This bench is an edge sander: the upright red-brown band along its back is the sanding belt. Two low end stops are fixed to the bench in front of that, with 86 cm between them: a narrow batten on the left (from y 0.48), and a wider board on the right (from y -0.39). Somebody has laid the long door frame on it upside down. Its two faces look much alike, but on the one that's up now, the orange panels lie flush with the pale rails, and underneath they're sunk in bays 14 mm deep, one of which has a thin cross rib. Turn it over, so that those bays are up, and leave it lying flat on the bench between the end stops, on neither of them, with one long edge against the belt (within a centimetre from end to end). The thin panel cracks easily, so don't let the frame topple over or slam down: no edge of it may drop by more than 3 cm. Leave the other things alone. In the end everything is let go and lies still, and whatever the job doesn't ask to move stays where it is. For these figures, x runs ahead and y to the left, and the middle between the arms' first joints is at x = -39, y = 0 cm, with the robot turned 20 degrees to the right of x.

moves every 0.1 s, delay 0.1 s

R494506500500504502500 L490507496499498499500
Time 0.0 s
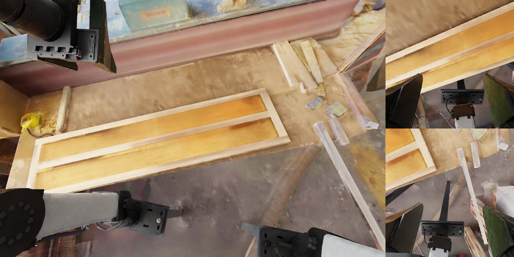C565 R584563291511590542598496481087 L442567315507589545598502482087

R487512500500507505500 L479514492497495497500
R481517500500511507500 L470520488496493496500
R477514500502513507500 L468517486498494495500
R478511500504516506500 L470515486500496494500
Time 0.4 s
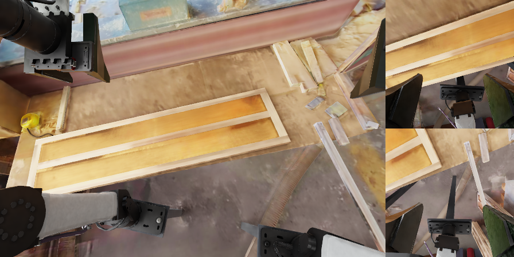C565 R581570291508593536597501476087 L435574312504592539600499491087

R485505501505514504500 L482508491502499495500
R486506502505514504500 L482510491502499495500
R485509503504515504500 L480513491501499494500
R481514502503516506500 L474517488500497494500
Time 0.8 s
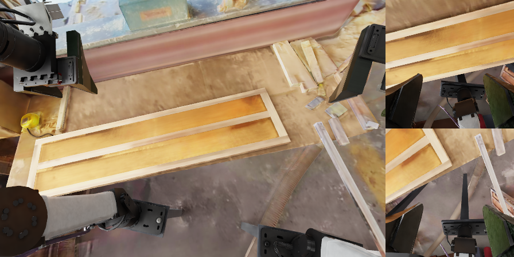C565 R575575291506593535594507465087 L425580308506593536600494499087

R486508502504513504500 L480511491501499495500
R487508502504514504500 L482513492501500495500
R485509503505515504500 L479516492500499494500
R481514502504516506500 L472522489498496493500
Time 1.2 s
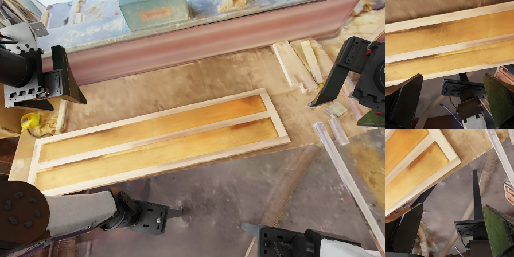C565 R569581290504594534588512455087 L416585303507594534599490507087

R486509502504514505500 L480517493498498494500
R487509504504515505500 L480519494498499494500
R485511504504515505500 L479521493498498494500
R481516502503516506500 L472525490497496492500
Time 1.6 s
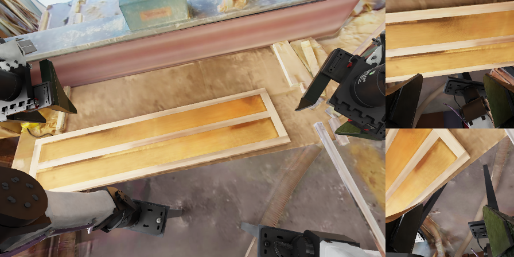C565 R564587290502595533581517445087 L408591299508595531598487514087

R486510502504513504500 L479520493498497493500
R487510504504514505500 L479520493498498493500
R485511505505515505500 L479521492498498493500
R481516504504516506500 L473525489497496492500
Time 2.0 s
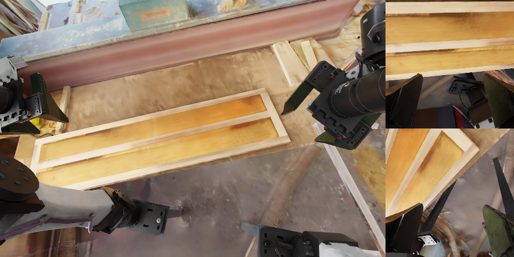C565 R558593289500595531574521436087 L398597296510596528596484522087

R486511504504514505500 L479521492498497493500
R487510505504515505500 L480520492498497494500
R486511506505516505500 L478520492499497494500
R481516504504516506500 L472524489497495493500
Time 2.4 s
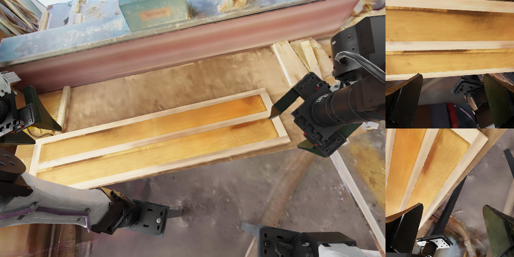C565 R552600289498595531564524427087 L390605292512596525594481529087

R486512504504513505500 L477519492498496493500
R487511506504515506500 L476516493499496495500
R485512507505516506500 L472514493499496496500
R481517506504516507500 L467518490498494496500
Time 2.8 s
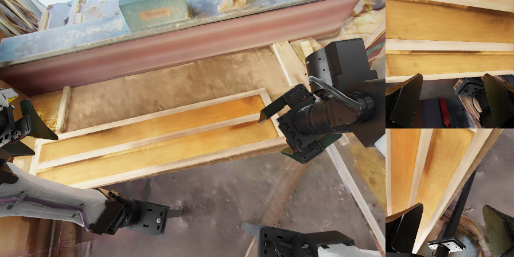C565 R547607288496595530554527420087 L382613288517596522590476537087

R485512505504513505500 L473516492498495496500
R486512507504514506500 L475517490497495495500
R485514508504516506500 L472516489496495495500
R483519506503516507500 L468519487495494495500
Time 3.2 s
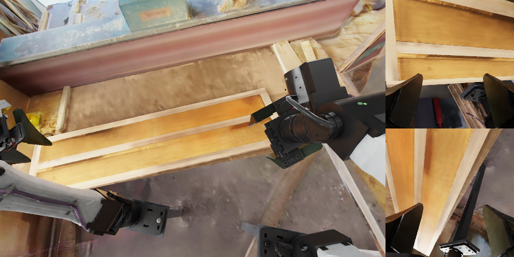C565 R541613288494595531543530415087 L373620285519596521586473544087

R486515506503514505500 L476518486495495494500
R488513508503513505500 L483515486495496494500
R490512509503512504500 L486511488496497495500
R491513507502511504500 L487509489496497495500
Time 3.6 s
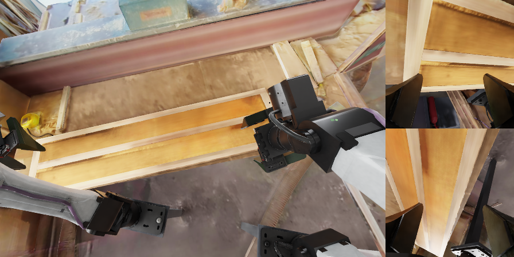C565 R536619287491594532531533411087 L363626283520596520582473550087

R493512505501510503500 L491509488495497494500
R494509505502508502500 L495508489495498493500
R497506505502506501500 L501504490496498493500
R498506504501506500500 L503502490496498493500
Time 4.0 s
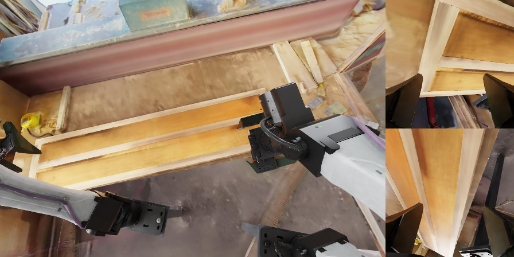C565 R533622288490594533523535409087 L357630281519596519581474553087

R498506503501505500500 L505501490496498492500
R498508502500505500500 L503502490496498492500
R498508501500505500500 L505504489495498491500
R498508501500505500500 L506504488495498491500
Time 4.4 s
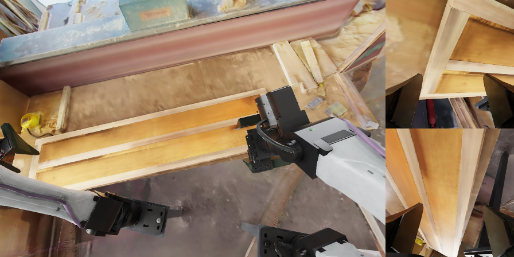C565 R531624288489594534519535408087 L354631281518596519580474554087

R499506501501504499500 L508502489495498491500
R501504501 L510499490496498492500
R502503502 L512498491496499492500
R502503501 L513497492496499492500
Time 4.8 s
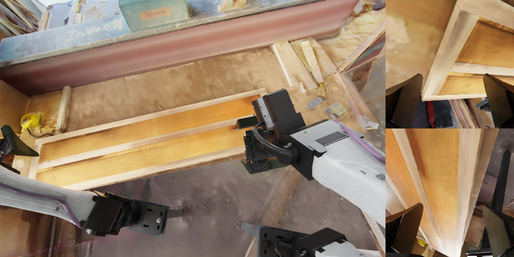C565 R530625288489593534517536408087 L353633280519596518579474555087

R502503501 L513497492496499492500
R503503500 L513497492497499492500
R503503500 L512498492497499493500
R502502500 L511499494497499494500
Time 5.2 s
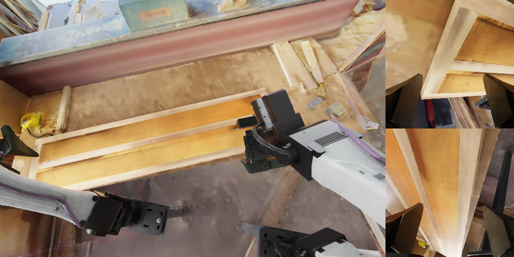C565 R530625288490593535516536408087 L354632279521596517579473556087

L508499496498499495500
L505499498499500497500
L503499499
hold
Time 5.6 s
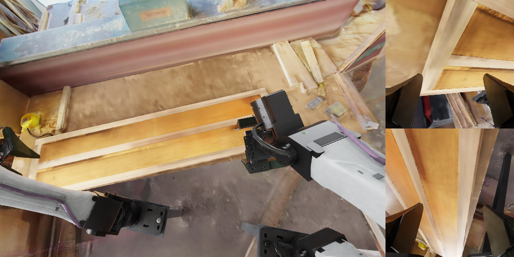C565 R531626288492593535516536408087 L356632278525596515577470556087

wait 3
L500504500
L500509500
L501514499501500499500
L502519499
L501520500
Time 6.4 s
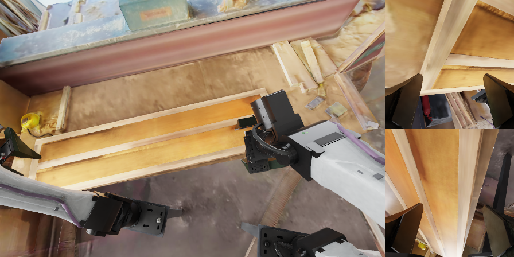C565 R531626288492593535516536408087 L357633277527595515576469557087

L501520502
L503515505502500502500
L506512507503500503500
L513512508503500502500
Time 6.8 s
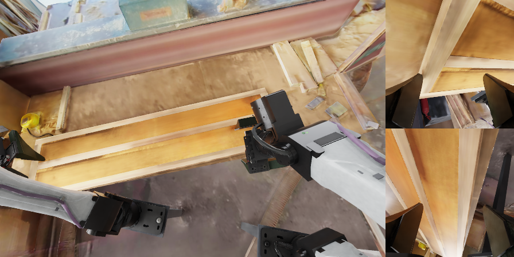C565 R531626288492593535516536408087 L359635276528595514576469557087

L520512510
L527511510
L533511512501500496500
L541510514501499493500
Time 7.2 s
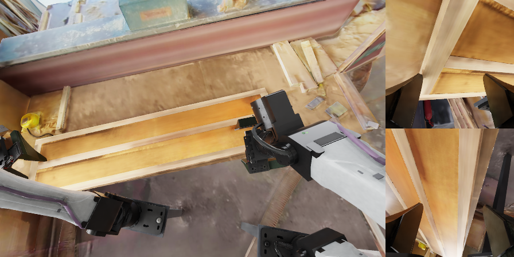C565 R531626288492593535516536408087 L359635276520597515579475556087

L549509515501499490500
L555508517502498488500
L549508516503498490500
L536508513504498492500
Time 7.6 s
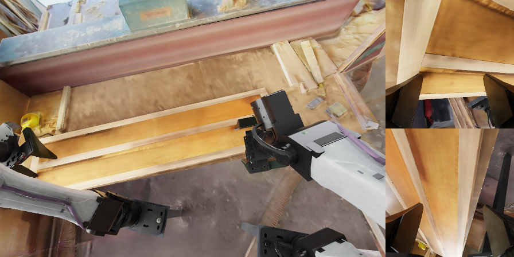C565 R531626288492593535516536408087 L368635278521597513579476556087

L500500500500500500500
L500500500
hold
hold
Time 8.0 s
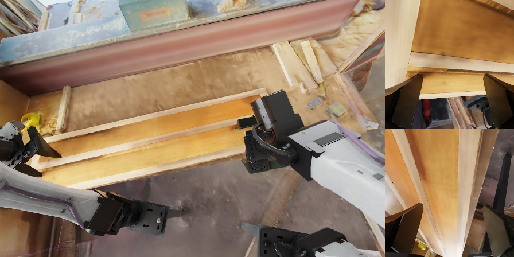C565 R531626288492593535516536408087 L371635279522597512579475556087

L498495501501500498500
L496490501503500496500
L492487501504499495500
L491487501505499495500
L489492501505501495500
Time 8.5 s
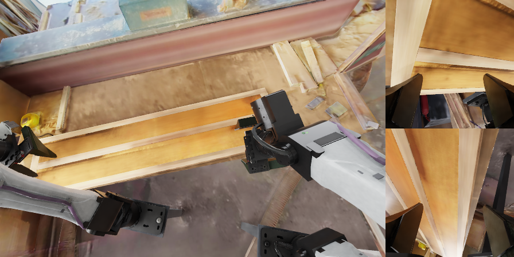C565 R531626288492593535516536408087 L368633278523596513577474558087

L486496502504502496500
L480499502504503496500
L477499501504503497500
L484499501504502497500
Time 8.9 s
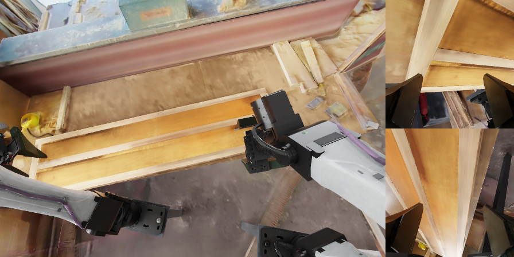C565 R531626288492593535516536408087 L361632277525596514576472559087

L489499501504502497500
L491499501503503497500
L492502503503503498500
L495506503503502498500
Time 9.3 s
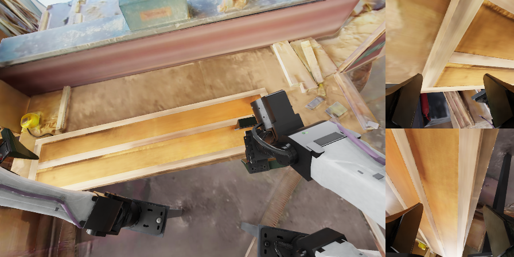C565 R531626288492593535516536408087 L355632277525596514576472558087

L500509502503502498500
L499511503503502499500
L498511503504502499500
L498512504504502499500
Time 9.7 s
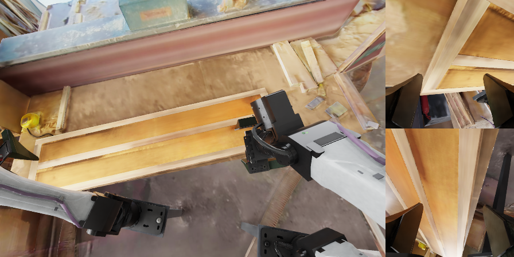C565 R531626288492593535516536408087 L355633276526595514576471558087

L498514504504502500500
L498515505504502500500
L497515505504502501500
L497514505504502501500
